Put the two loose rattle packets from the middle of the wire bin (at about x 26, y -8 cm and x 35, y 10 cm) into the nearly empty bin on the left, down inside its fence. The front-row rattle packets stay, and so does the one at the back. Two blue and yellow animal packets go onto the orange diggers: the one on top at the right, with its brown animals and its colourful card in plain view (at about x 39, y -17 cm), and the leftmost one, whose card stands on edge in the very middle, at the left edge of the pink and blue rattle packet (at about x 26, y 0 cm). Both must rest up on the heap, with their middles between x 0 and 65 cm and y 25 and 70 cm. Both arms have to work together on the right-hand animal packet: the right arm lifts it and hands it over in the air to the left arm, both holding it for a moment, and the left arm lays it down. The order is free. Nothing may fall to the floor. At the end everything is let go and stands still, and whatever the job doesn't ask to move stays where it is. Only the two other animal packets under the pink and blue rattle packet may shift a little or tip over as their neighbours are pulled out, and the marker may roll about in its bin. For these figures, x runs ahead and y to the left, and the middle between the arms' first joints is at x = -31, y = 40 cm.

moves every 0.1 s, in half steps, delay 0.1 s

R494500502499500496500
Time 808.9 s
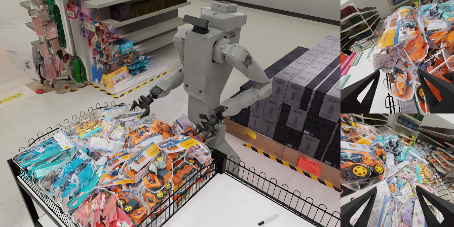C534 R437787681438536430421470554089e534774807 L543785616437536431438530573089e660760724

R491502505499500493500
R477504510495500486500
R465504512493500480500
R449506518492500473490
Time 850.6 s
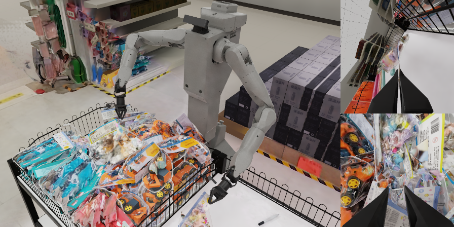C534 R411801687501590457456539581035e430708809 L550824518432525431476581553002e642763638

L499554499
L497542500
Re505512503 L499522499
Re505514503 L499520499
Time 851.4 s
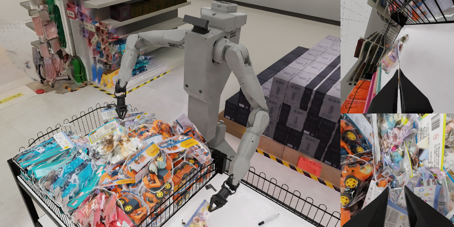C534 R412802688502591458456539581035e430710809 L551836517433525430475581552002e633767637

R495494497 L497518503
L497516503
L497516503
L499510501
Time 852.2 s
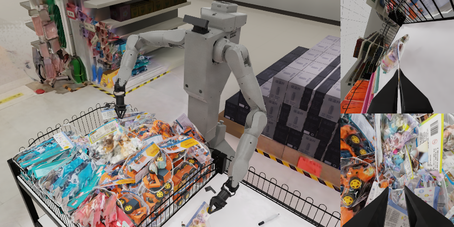C534 R411802688501590457456539581035e431711809 L551839517433525430475581553002e631768637

R495492494
R495492494
hold
hold
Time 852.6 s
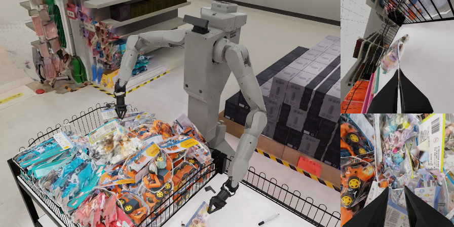C534 R410800687501590456456540581035e431711809 L550840518432525431476581553002e631768637

hold
hold
hold
hold
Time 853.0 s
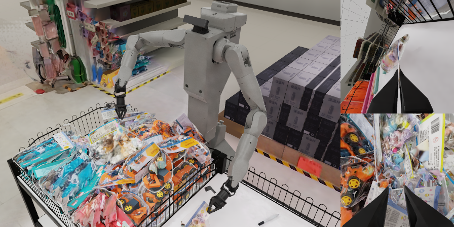C534 R411801687501590457456539581035e431712809 L550840518432525431476581553002e631768637

hold
R494510500 L500502500500500500534
R489518499 L500502500500500500534
R476538500 L504506502501500499531
R470550500501498499500 L510510505501500499512
R463562501 L516514515501500499515
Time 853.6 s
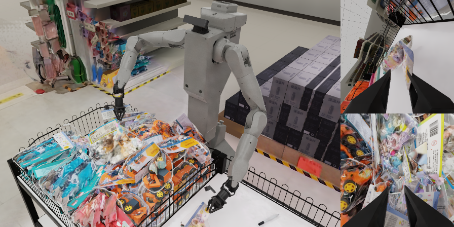C534 R406807687501590457456539581035e431715807 L550839518432524431475582552040e631768637

R465564499499498499500 L523518523501500499512
R472564490e511554474 L536508535500500497510
R480566486500498500500e514560471 L550502544
R500574479 L556482541
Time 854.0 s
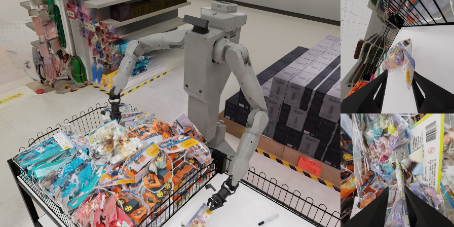C534 R398818686500590457454539580035e432722802 L552839524431523432476582552053e637767640

R514576474 L553468536
R514554474 L535454528
R507532478 L524454518
R499518484 L518462514
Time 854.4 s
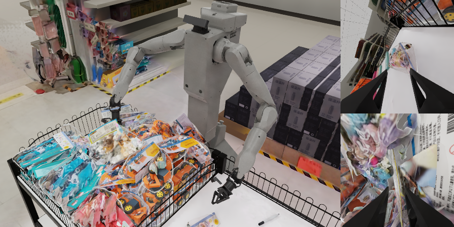C534 R402830681503590457454539580035e434731796 L560831530432524431476582552054e650763645

R496508493500500500465 L512466508
R493502498500500500465e507512499 L512478508
R497500497500500500479e508512500 L511484506
L511492506
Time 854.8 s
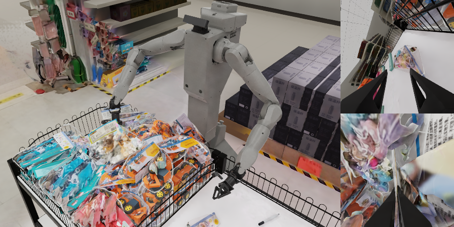C534 R400831681503590457454539580002e434733795 L560823530431522431475582551054e656760645

R504504499 L509496508
R502500496 L510492505
R500498494 L507494502
R500500494 L508496500
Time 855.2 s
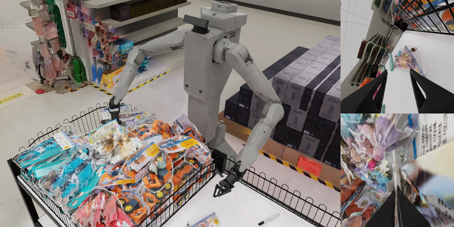C534 R400831682503591458455539580002e435733795 L561820531431522431475582551054e658758645

R500500497 L508494503
L508496503
L508502500
L507506499
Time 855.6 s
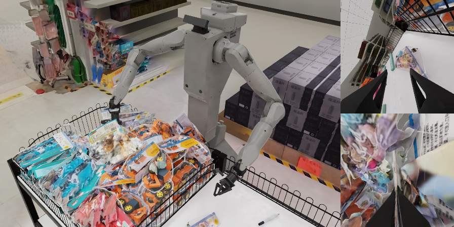C534 R400831681502591458454538580002e435734795 L561819531431522431475582551054e659757646

L506506500
L506506500
L504506499
L504504499
L503502497
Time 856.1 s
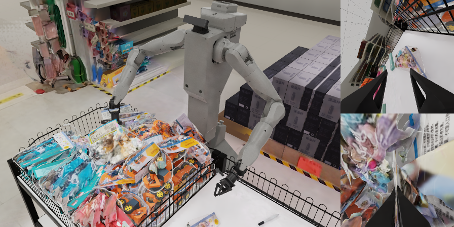C534 R400831681502591458454538580002e435734795 L562819532432523431476582552054e660757646

hold
R500496500 L500494500
R501490499 L497488500
R501478499 L496472501499502501500
R502466496 L491460502
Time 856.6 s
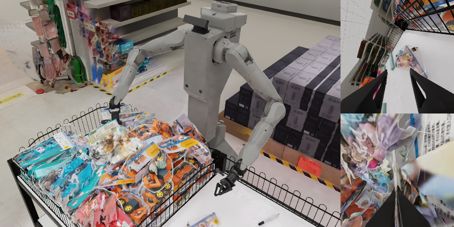C534 R402831681503591458454538580002e435733795 L562817531432523431476582552054e661756645

R502452493 L489444502497504503500
R495442494 L486434502
R493432493496496504499 L486428505496504501500
R493428493494494505499e499480523 L486428505496506501500
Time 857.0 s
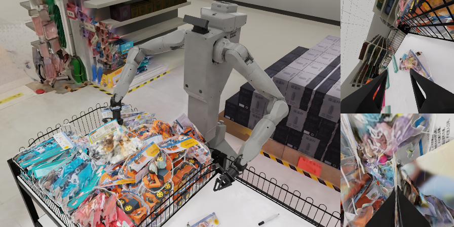C534 R404823680504591458453539579002e434730797 L559804531430521432475583550054e665752644

R495420491493492507499e499478525 L487430506496506501500
R499422493494490508499 L487432506
R501426499495488507499 L484430506497504500500
R499422496495488507499 L483430507496506501500
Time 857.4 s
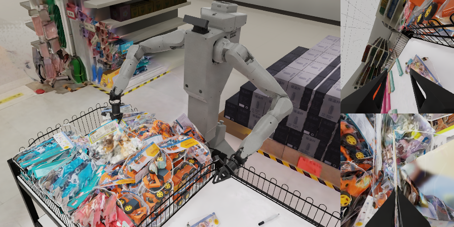C534 R405809678505589454447541574002e433726801 L556790532428519433476584549054e669747642

R493418493492490509499 L486430505496506501500
R494412490491488511499 L486430505
R503424495489482512499 L484432506499504501500
R511432498488478513499 L483430507497506503500e512482495
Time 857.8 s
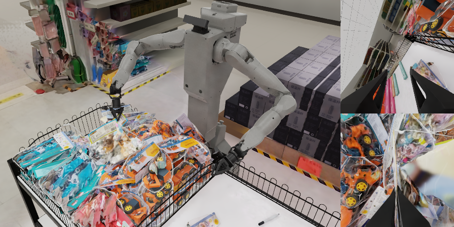C534 R407795676505586450437542566002e432719805 L553775532426516435476584548054e672742640

R518444505486474515499 L485432508496506501500
R522450510485470516499 L485432508
R523454514483470517499 L481438514497504500500
R525456516483470517499 L476440518496506501500
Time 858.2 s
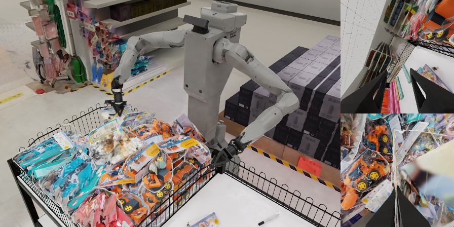C534 R412785676508581441421541546002e432713810 L550761533424514436477585546054e674738638

R526458514483470517499 L470448529496506501500
R528460513485468519499 L468454536
R526458511485468519499 L462460547497506503500
R526454509482470519499 L460462552497506503500
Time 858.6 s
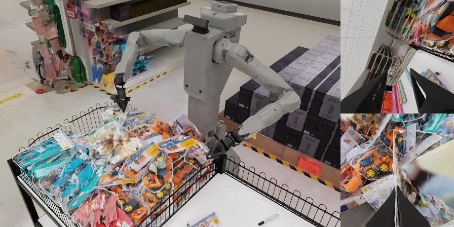C534 R420779678514575435409535521002e433705816 L544751540422512439477586545054e675736637

R525454510481470517499 L460462552497506503495
R528456513483468517499 L459462553496506501495
R528458513483470517499 L457460551494506502494
R526456509482470519499 L457460551496504501500e492510500
